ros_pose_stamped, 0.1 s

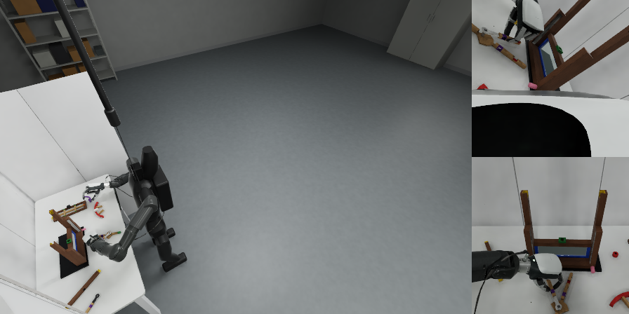R 403 -262 165, 54 80 -26, 67 -21 71, 43, tips -61 121 175, -55 186 167, -41 122 106, -58 127 97, -85 124 93. L 421 51 29, -9 -4 -100, 33 -95 1, 11, tips -6 137 182, -6 168 178, 5 124 115, 24 130 113, 45 130 116. Camera -29 1224 1692, -37 -59 -72, -84 53 0
right_pose: {position: {x: 0.4031, y: -0.2621, z: 0.1646}, orientation: {x: -0.491, y: -0.625, z: -0.605, w: 0.045}}
right_gripper: {position: 0.0429}
right_thumb: {thumb_x: -0.0609, thumb_y: 0.1205, thumb_z: 0.1748}
right_index: {index_x: -0.0551, index_y: 0.1865, index_z: 0.1668}
right_middle: {middle_x: -0.0407, middle_y: 0.1219, middle_z: 0.1057}
right_ring: {ring_x: -0.0585, ring_y: 0.1272, ring_z: 0.0972}
right_little: {little_x: -0.0852, little_y: 0.1238, little_z: 0.0926}
left_pose: {position: {x: 0.4205, y: 0.0506, z: 0.0285}, orientation: {x: 0.985, y: 0.165, z: -0.045, w: 0.012}}
left_gripper: {position: 0.0107}
left_thumb: {thumb_x: -0.0065, thumb_y: 0.1374, thumb_z: 0.1818}
left_index: {index_x: -0.0059, index_y: 0.1679, index_z: 0.1778}
left_middle: {middle_x: 0.0047, middle_y: 0.1237, middle_z: 0.1146}
left_ring: {ring_x: 0.0235, ring_y: 0.1296, ring_z: 0.1127}
left_little: {little_x: 0.0446, little_y: 0.1303, little_z: 0.1165}

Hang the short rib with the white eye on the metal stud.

right_pose: {position: {x: 0.4031, y: -0.2621, z: 0.1645}, orientation: {x: -0.491, y: -0.625, z: -0.605, w: 0.045}}
right_gripper: {position: 0.0502}
right_thumb: {thumb_x: -0.0609, thumb_y: 0.1208, thumb_z: 0.1747}
right_index: {index_x: -0.0550, index_y: 0.1862, index_z: 0.1668}
left_pose: {position: {x: 0.4208, y: 0.0508, z: 0.0226}, orientation: {x: 0.985, y: 0.165, z: -0.047, w: 0.012}}
left_gripper: {position: 0.0000}
left_thumb: {thumb_x: -0.0064, thumb_y: 0.1366, thumb_z: 0.1821}
